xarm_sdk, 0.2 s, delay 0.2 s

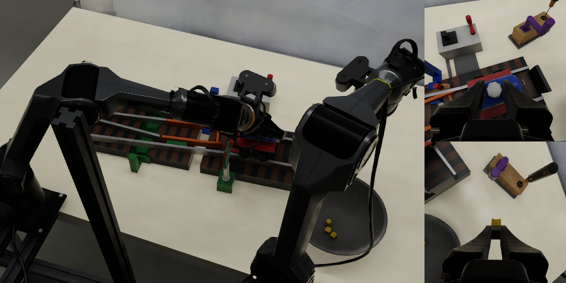R 406 -347 191, 35 10 -93, 85 -45 27, 12. L 341 -123 139, 68 -9 -72, -14 -99 0, 27. Camera -360 -317 960, 57 25 -78, 40 -92 0
right.set_servo_cartesian([405.6, -347.0, 190.9, 164.1, -14.0, 66.1])
right.set_gripper_position(103)
left.set_servo_cartesian([340.5, -122.5, 138.9, -179.6, -43.7, -8.0])
left.set_gripper_position(230)

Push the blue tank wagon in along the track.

right.set_servo_cartesian([405.5, -347.0, 190.7, 164.1, -13.9, 66.2])
right.set_gripper_position(0)
left.set_servo_cartesian([331.2, -69.2, 139.5, -179.8, -42.8, -5.5])
left.set_gripper_position(223)
